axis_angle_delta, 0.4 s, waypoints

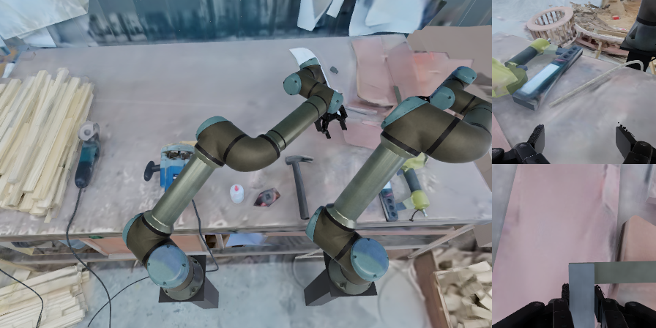R 618 -718 65, 4 16 -99, 99 -16 1, 28. L 529 -331 149, -64 -39 -66, -50 87 -3, 80. Camera -188 49 1080, 53 1 -85, -3 -100 -3

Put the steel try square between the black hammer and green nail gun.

right position: -0.5 0.1 4.0; gripper: 0.0
left position: 0.0 0.0 0.0; rotation: -0.47 -0.14 0.87 0.1; gripper: 8.0
